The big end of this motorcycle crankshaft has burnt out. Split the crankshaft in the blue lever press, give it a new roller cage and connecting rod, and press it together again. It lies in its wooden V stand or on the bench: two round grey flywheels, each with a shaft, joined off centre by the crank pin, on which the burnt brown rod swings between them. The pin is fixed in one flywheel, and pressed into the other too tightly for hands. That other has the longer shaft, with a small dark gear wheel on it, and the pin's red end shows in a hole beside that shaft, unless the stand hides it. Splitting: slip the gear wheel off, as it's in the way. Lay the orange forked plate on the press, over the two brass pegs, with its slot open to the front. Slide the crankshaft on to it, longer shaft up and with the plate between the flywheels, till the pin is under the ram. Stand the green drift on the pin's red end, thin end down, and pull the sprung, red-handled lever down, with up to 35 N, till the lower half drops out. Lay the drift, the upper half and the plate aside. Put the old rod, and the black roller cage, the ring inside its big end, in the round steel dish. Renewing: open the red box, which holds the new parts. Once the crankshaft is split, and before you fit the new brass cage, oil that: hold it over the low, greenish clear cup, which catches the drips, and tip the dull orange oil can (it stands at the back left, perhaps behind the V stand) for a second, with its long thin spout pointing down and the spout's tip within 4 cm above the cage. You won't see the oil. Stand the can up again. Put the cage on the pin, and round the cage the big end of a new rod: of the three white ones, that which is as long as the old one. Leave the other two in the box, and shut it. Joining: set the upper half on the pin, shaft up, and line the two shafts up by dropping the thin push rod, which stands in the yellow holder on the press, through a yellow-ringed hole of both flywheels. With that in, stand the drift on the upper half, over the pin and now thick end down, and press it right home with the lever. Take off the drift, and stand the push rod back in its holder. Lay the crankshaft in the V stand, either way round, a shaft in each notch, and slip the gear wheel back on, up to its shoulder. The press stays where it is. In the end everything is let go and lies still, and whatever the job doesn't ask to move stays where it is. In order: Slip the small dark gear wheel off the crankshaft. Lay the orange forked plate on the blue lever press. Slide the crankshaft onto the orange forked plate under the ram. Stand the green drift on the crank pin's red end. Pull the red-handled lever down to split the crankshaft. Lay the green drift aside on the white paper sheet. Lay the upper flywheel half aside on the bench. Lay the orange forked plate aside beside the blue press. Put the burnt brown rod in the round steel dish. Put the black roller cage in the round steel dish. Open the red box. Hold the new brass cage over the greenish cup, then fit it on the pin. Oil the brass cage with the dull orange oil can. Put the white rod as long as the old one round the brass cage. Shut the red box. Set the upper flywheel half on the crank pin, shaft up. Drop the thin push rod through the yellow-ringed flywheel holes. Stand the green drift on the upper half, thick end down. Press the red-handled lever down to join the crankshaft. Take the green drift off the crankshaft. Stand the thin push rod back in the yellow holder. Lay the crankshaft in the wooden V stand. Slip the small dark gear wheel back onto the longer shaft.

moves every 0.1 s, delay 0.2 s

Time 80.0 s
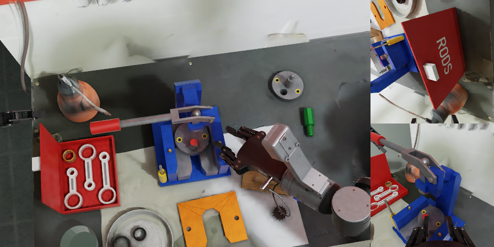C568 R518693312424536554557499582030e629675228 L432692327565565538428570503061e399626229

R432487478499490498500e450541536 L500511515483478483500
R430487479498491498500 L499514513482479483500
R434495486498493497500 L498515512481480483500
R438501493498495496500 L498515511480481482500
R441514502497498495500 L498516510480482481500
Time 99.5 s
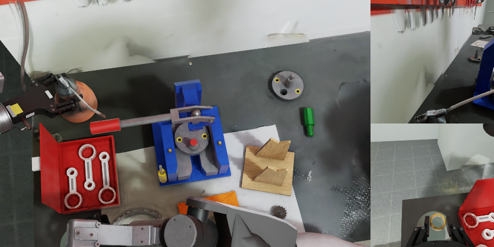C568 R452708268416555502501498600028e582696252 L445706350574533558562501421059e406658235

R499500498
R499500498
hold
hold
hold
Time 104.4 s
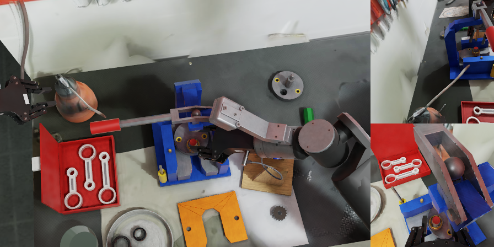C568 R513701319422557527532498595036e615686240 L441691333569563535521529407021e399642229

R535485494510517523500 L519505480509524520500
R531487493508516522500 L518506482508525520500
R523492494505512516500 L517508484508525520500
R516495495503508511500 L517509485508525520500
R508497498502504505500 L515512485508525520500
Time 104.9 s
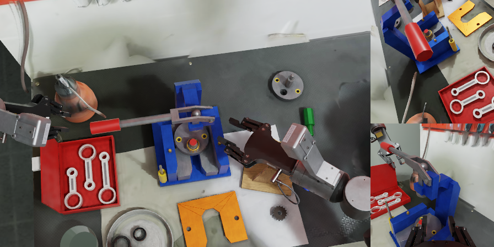C568 R527690318419517556557498582036e617691213 L449695323552583519467540415021e399637230

R503500499 L514514486508525520500
L511519485508525521500e504487508
L509522484507525521500e504486507
L505526483507525521500
L504530483508525520500
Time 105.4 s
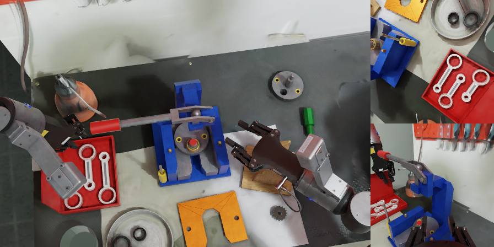C568 R529689318420513559560500580036e616691206 L452704316523596515421528445021e401634234

L504533482506523518500
L503535481505521516500
L503528484504515511500
L503521486501510507500e501498502
L501510493500505504500e501495502
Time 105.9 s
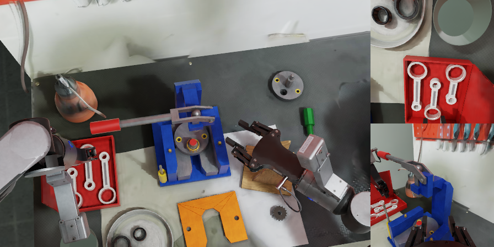C568 R529689318420512559560500580036e616691206 L452719309499597524402503480021e402634235

L502502498
L502500500
hold
hold
L502501500
L502501500
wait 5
L500508501
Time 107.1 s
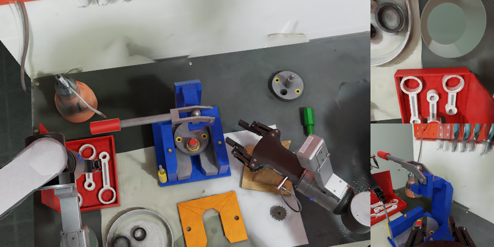C568 R529689318420512559560500580036e616691206 L452722308496597524401500485021e402634236

L500517503
L500520502
L500517502
L500509501500500500483
L500503500500500500483
L500501500500500499492
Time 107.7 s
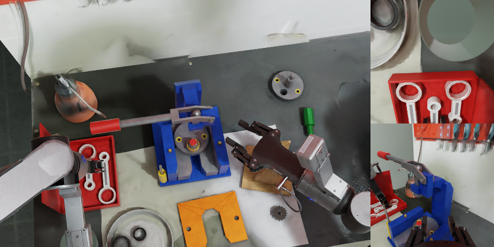C568 R529689318420512559560500580036e616691206 L452729309496597524401500485013e403636238

L500500500500500499493
L499500499500500500493
L499500499500500500493
hold
L499490499
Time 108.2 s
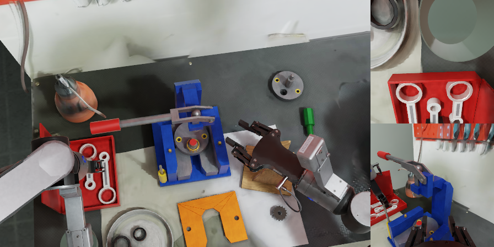C568 R529689318420512559560500580036e616691206 L452729310497597524401500485012e403636238

L499480499
L506469500
L514466499
L529458497501501498490
L540452496501502497490
L547450499502503496490
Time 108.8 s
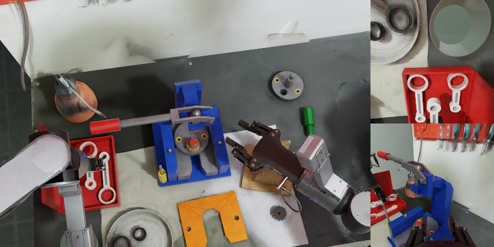C568 R529689318420512559560500580036e616691206 L458716307498597522401501484012e404631239

L548453501502503495490e516469516
L549460503502502496490e521467519
L548466505503502498490
L547479505
L546488506
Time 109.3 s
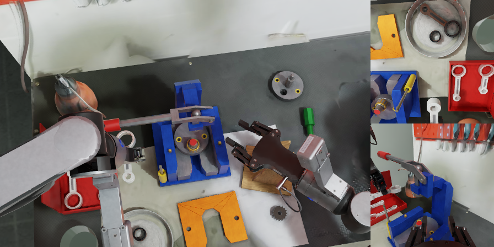C568 R529689318420512559560500580036e616691206 L483695307506597524401509487012e413620247

L543499505501500502490e538480525
L542506505501500503490e542479523
L536519504501499506490
L534530502500498506490
L525530498498499505490
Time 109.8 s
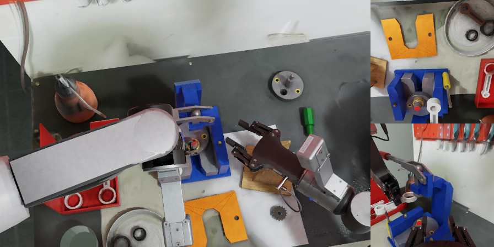C568 R529689318420512559560500580036e616691206 L504696310502597526401506486012e429614259

L516524498498499504490e532493510
L507512500e519488503
L499501503
L499498502
hold
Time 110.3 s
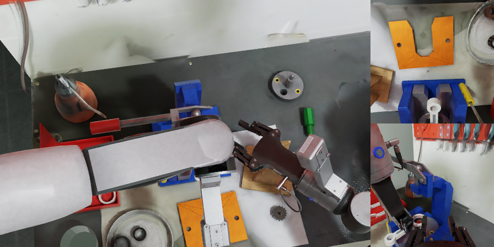C568 R529689318420512559560500580036e616691206 L512706309497597524401500484012e443614265

hold
L500506500
L500514500
L500515499
L500511499e506494500
L500507500e507491499
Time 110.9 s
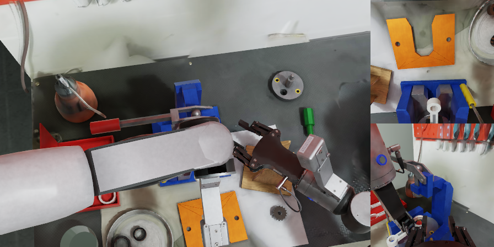C568 R529689318420512559560500580036e616691206 L512710309496597524401500484012e444614266

L498505501
L499508500
L500510500
L500507500
L500503500
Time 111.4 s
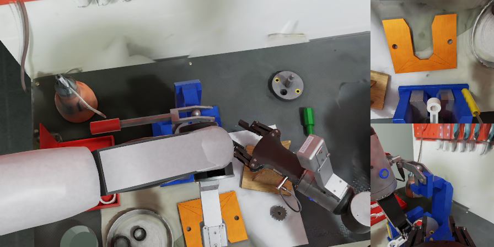C568 R529689318420512559560500580036e616691206 L512714310496597524401500484013e446613266

hold
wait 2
R510504510497505500500 L500500500500500500514
R519508520493509500500 L500500500500500500512
R531512534490512497500 L500500500500500500509
R541514544489514494500
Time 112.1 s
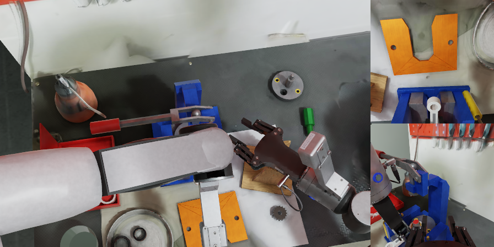C568 R533691322424516563565503576036e615692208 L512714310496597524401500484022e446614266

R546517547489516492500 L501488496
R546522546490517492500 L501476493
R544529542492520493500 L497472489502502499500e490476489
R542535538494522493500 L491476484502504498500e484474485
R532538529498520496500 L478482476504509498500
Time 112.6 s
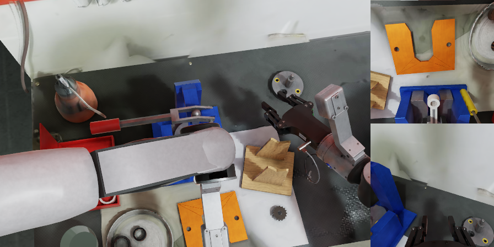C568 R556703344451539578586505551036e612694216 L512708307497597524401501485023e442610263

R526538525502519498500 L469485471506514497500
R515532516503514500500 L459486473507518496518
R507523509503509501500 L452484482508520496518
R502512504502504501500 L443482492509523496512
R498506501 L439481500510525495500e427529425
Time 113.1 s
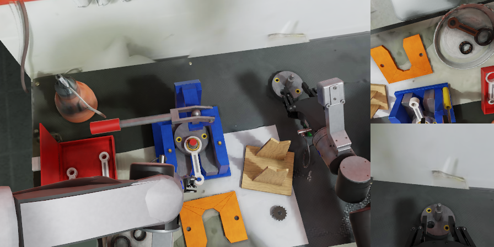C568 R569718356479537590597499523036e603699218 L496700296511593535401507514039e421605246

R498502500 L436482505508523495500e438543424
R498502500 L437483508506523495500
R498502500 L436484511505523495500
R498501500 L432485511505525496500e485523459
R498501500 L423490510504528497500e491515471
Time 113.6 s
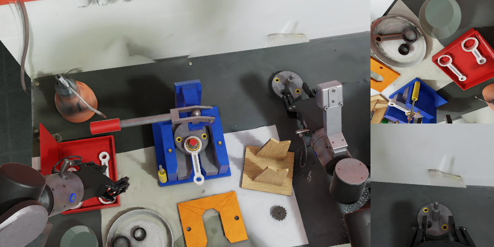C568 R570720356479537591597500523036e602700218 L469691298535586538420507559041e396616217

R498501500 L413494509504533499500e495509485
R498501500 L411504505503533502500e498506497
R498501500 L411514501502533505500
L430520498500524506500
L459518502500511504500
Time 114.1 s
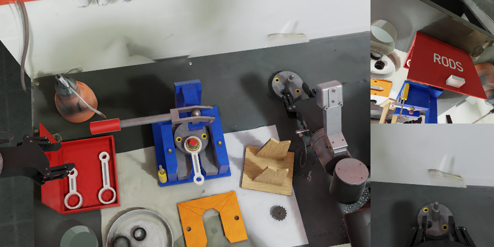C568 R569720356479537591597500523036e602700218 L442688303553581525455502589041e394620211

L488507502500504501500
L496503500
hold
hold
L503509500500506500500
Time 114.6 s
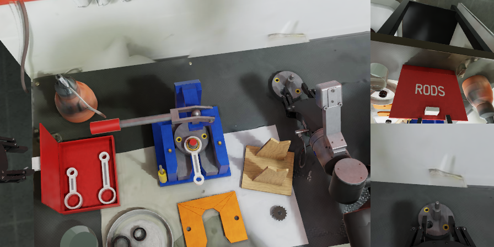C568 R569720356479537590597500523036e602700218 L431692303552583520464500593041e395620216

L505517500500513500500
L505520500500513500500
L505519500500511501500
L503511500499506501478
L501504500499502500478
L500500500500500499486
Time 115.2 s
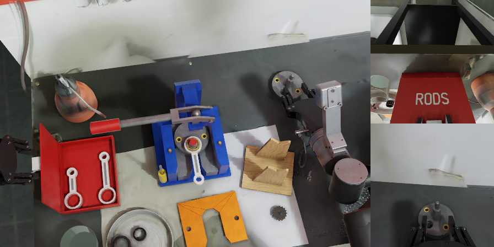C568 R569720356479537590597500523036e602700218 L434700304554583510482500598034e397620222

L500500500500500500494
L501500500500500500494
L501500500500500500494
L513498502500500500506
L526495504
L535498505500501501500
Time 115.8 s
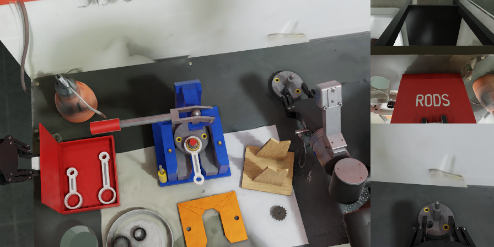C568 R569720356479537590597500523036e602700218 L435700304554584510482501598026e398620224

L537501505
L538506505501501501500
L536510504
L534516503500501501500
L532520503
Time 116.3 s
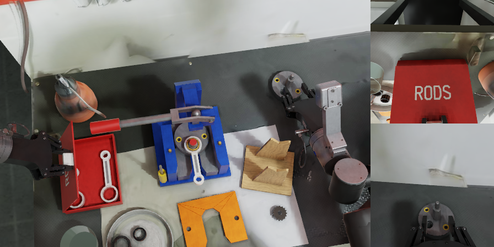C568 R569720356479537590597500523036e602700218 L452702307552585510481499598026e400619229

L528525502499501501500e507512518
L525528501e507514517
L521530500499501501500
L516531499
L510526499
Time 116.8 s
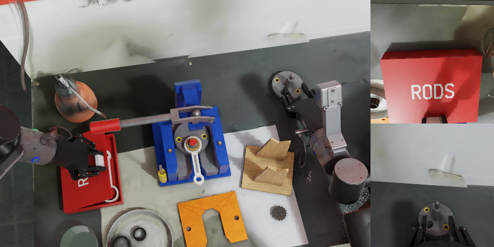C568 R569720356479537590597500523036e602700218 L464715309550586510482499598026e404623237

L505522498
L502512498499500501514
L500505498499500501514
L500501500500500500510
hold
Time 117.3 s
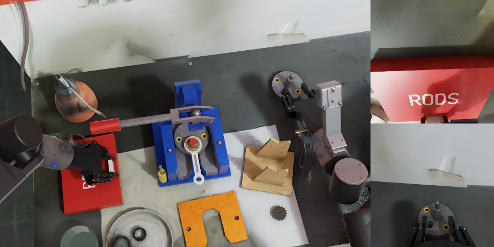C568 R569720356479537590597500523036e601700218 L467723309549587508483500598037e406626241

hold
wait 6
R498504508
R496507517
R495507520
R496505519
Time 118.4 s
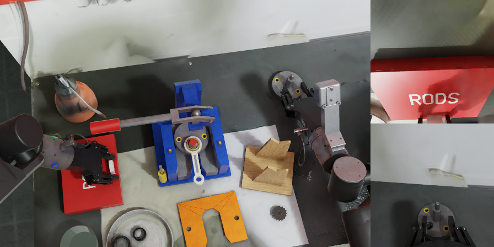C568 R568722359479538590597500523036e601701220 L467723309549586509483500598039e406626242

R498502511500500500472
R499499504500500500472
R500499501500500500483
R500500500500500500492
R500500500500500500492
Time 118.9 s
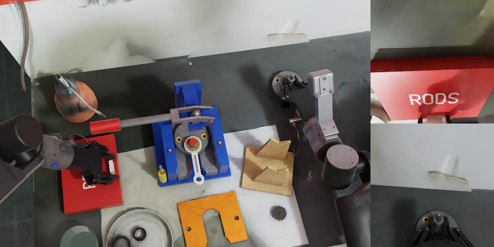C568 R567723364479538590597500523016e599701225 L467723309549586509483500598039e406626241

R500500500500500500492
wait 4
R500489500 L497490499500493500500
R499479499 L495480499500486500500
R491471493500496502490 L497476499498484498500
R484469488499492503490 L501478498495485496500
R473469478499488500490 L507483496488483492500
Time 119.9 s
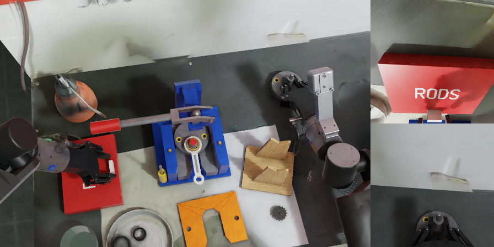C568 R565718362476540589597502525016e600700225 L465718309548586515466502594039e403625237

R466467472499486498490 L513485495483481488500
R458466466500484496490 L513488495480480486500
R455467463502483495490 L512490494479479486500
R452471460503482497490 L511492494479479486500
R451475460502483499490 L511493495479480486500
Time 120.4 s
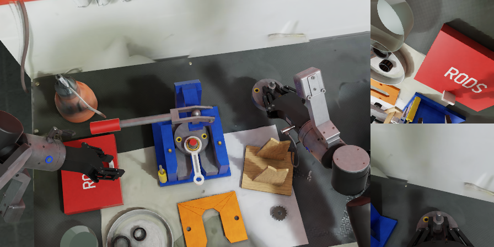C568 R546704347456544579587500549016e606698224 L471710306562578509441539570039e401627234

R448482462501483501490 L509495495479480486500
R445486464502482503490 L509496495479480486500e495516493
R446493473503484503490 L508496495478480486500
R448499482503486503490 L509496495478480485500
R460502492502490502490 L507497495479481486484
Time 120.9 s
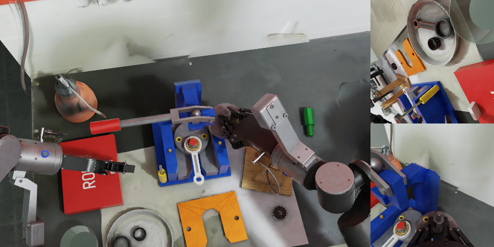C568 R520697328433541562568500573016e608696225 L477706304579561509439576523039e400632232

R472503498502494502490 L507499494479481486484
R486499501502498501490 L507499494478481485490
R495498500 L507499493478481485500
R500496501 L507499494478481485500
R500496501 L507499493478482485500
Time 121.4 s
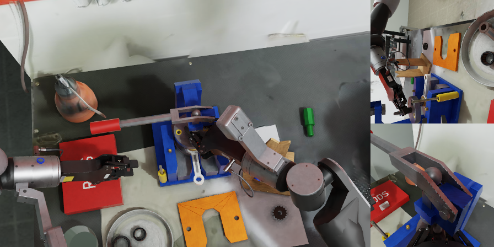C568 R508700325427538556561500579016e606697229 L481703303588542521465589470024e398635227

R500496501 L507499494478482485500
R500496501 L507499494478482485500
R500496501 L508498493478482484500e495508483
R500496501 L508498493477482484500e495509482
R500496500 L508497494478483484500
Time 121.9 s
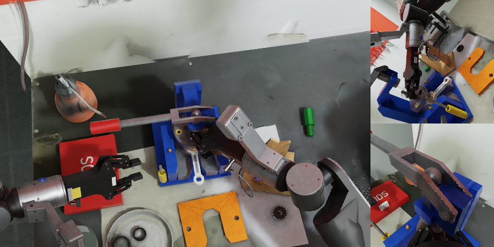C568 R508700326427538556561500579016e606697229 L484701302588527539508573432024e395637221

R500497500 L508496494478483484500
L509497494478482483500
L509497494478482483500
L509497493478483484500
L509496493479484485500
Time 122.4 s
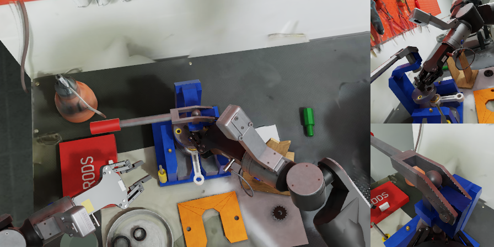C568 R507699326426538556561500579016e606697229 L487700301578521559552531420024e394639214

L508497494485488488500
L507497495490492492500e499506494
L504499498494496496500e500505495
L502498499
hold
